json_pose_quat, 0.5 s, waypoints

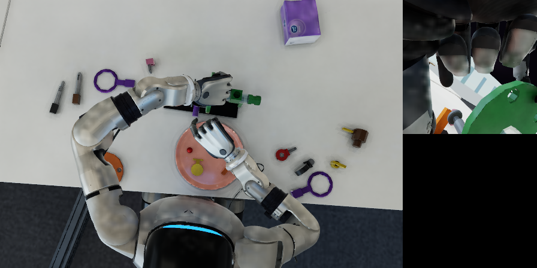R 255 1 88, 65 28 -71, -29 -77 -57, 37, tips -14 -72 126, -14 -122 125, -1 -82 78, 13 -84 74, 29 -88 66. L 345 -8 136, 28 8 -96, 0 -100 -8, 8, tips 23 80 129, 20 101 128, 20 80 83, 32 82 74, 44 86 63. Camera 132 -11 899, 12 2 -99, 13 -99 0
{"right": {"position": [0.255, 0.001, 0.088], "rotation": [0.237, -0.892, 0.242, -0.300], "gripper": 0.037, "thumb": [-0.014, -0.072, 0.126], "index": [-0.014, -0.122, 0.125], "middle": [-0.001, -0.082, 0.078], "ring": [0.013, -0.084, 0.074], "little": [0.029, -0.088, 0.066]}, "left": {"position": [0.345, -0.008, 0.136], "rotation": [0.041, -0.989, 0.003, -0.139], "gripper": 0.008, "thumb": [0.023, 0.080, 0.129], "index": [0.020, 0.101, 0.128], "middle": [0.020, 0.080, 0.083], "ring": [0.032, 0.082, 0.074], "little": [0.044, 0.086, 0.063]}}

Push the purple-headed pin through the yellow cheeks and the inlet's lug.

{"right": {"position": [0.264, 0.042, 0.047], "rotation": [0.167, -0.916, 0.165, -0.326], "gripper": 0.040, "thumb": [-0.014, -0.073, 0.126], "ring": [0.013, -0.084, 0.073]}, "left": {"position": [0.346, -0.009, 0.137], "rotation": [0.040, -0.989, 0.002, -0.142], "gripper": 0.000}}
